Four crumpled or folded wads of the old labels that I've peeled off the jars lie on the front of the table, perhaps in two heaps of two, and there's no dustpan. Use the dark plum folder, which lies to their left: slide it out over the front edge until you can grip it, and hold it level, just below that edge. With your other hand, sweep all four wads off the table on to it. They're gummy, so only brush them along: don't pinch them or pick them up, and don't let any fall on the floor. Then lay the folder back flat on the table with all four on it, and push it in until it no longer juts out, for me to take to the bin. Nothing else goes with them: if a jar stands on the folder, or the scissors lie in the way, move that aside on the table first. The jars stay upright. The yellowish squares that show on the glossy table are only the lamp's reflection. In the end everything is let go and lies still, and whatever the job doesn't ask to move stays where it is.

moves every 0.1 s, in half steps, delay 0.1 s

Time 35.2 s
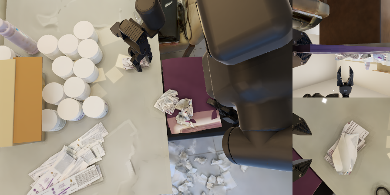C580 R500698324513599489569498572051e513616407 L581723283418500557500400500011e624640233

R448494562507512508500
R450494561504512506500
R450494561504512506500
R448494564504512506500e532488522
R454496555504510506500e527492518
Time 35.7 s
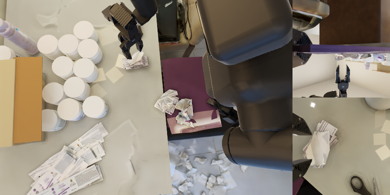C580 R489696338508599492576499565051e520610413 L581723283418500557500400500011e624640233

R473500540504508504500
R480510529
R480516527
R480516527502504500500
R485514523
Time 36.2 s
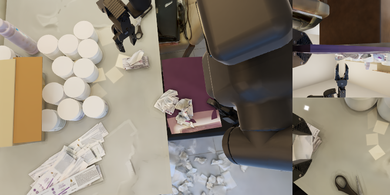C580 R481698347505600494579500562051e523609416 L581723283418500557500400500011e624640233

R489512517
R491510517
R491510515
R491510515
R493508513
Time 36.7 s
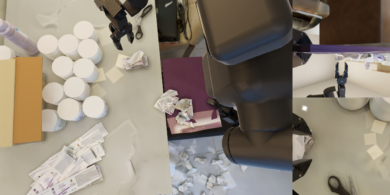C580 R478700350505600494579500561051e524609416 L581723283418500557500400500011e624640233

R495508512500502500500
R499506508
R500504506e506508502
R500502504
hold
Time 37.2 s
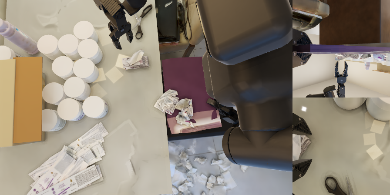C580 R477701351504600494580500560051e524609416 L581723283418500557500400500011e624640233

hold
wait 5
R502522500
R502546498
R506560496
R508562497
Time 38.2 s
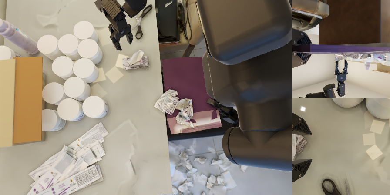C580 R477707352504600494580500560051e524612415 L581723283418500557500400500011e624640233

R506560498
R508560497
R522536474500494500500e499534486
R539514451500488498500e499534486
R546502433498484496500
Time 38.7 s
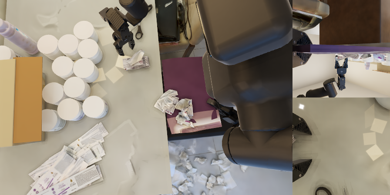C580 R479718349504600495578500562051e522618412 L581723283418500557500400500011e624640233

R544500433498484498500
R546500437496478498500
R548502437496470496500
R548502443498464494500
R546498443496462496500
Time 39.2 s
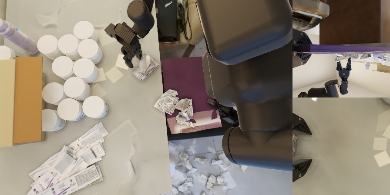C580 R489719335507600494567500575051e520624408 L581723283418500557500400500011e624640233

R547498449496464496500
R551498453498464496500
R557498456498464496500
R561498458498464496500
R562500466498466496500
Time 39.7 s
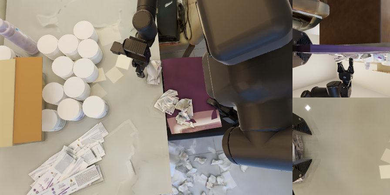C580 R503718322513599495536500593051e516628402 L581723283418500557500400500011e624640233

R560498468498470496500
R557498476500474496500
R555498478500476496500
R555500482500478496500e481500481
R557500484498478496500e481498481
